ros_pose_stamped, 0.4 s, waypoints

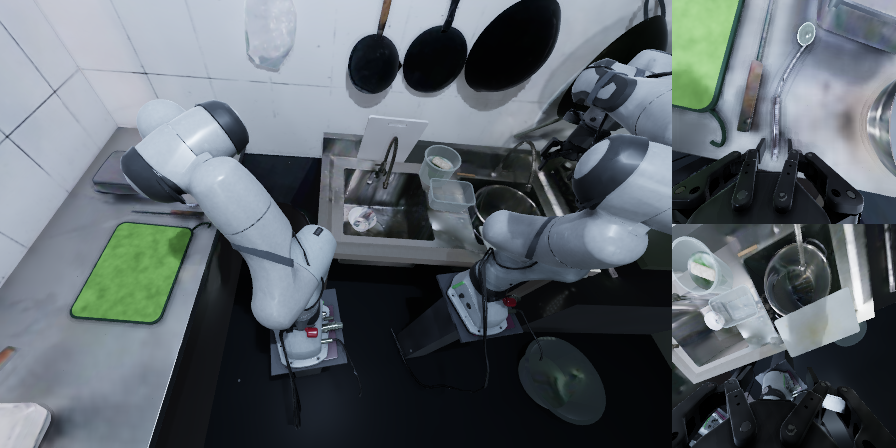R 242 -538 667, -14 10 -98, -58 -82 0, 85. L 503 620 346, 2 20 -98, 100 -1 1, 39. Camera -259 311 1274, 53 -16 -83, -17 -98 8
right_pose: {position: {x: 0.2415, y: -0.5379, z: 0.6674}, orientation: {x: -0.949, y: 0.302, z: 0.084, w: 0.025}}
right_gripper: {position: 0.0847}
left_pose: {position: {x: 0.5027, y: 0.6204, z: 0.3464}, orientation: {x: -0.708, y: -0.699, z: -0.078, w: 0.067}}
left_gripper: {position: 0.0394}

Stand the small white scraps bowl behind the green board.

right_pose: {position: {x: 0.2414, y: -0.5377, z: 0.6674}, orientation: {x: -0.949, y: 0.302, z: 0.084, w: 0.025}}
right_gripper: {position: 0.0845}
left_pose: {position: {x: 0.4949, y: 0.6013, z: 0.4844}, orientation: {x: -0.708, y: -0.698, z: -0.073, w: 0.072}}
left_gripper: {position: 0.0415}
